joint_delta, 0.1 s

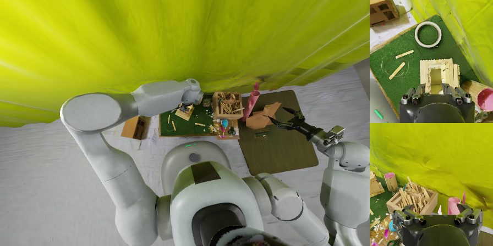R joints -131 52 112 122 51 -33 -52, 299 -466 276, 77 29 -57, 37 -93 2, 97. L joints -55 -78 100 -94 141 -28 -54, 444 17 128, 5 7 -100, 80 -60 0, 36. Camera 210 53 899, 17 -3 -98, -16 -99 0

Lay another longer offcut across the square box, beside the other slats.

L499500500500501500499501
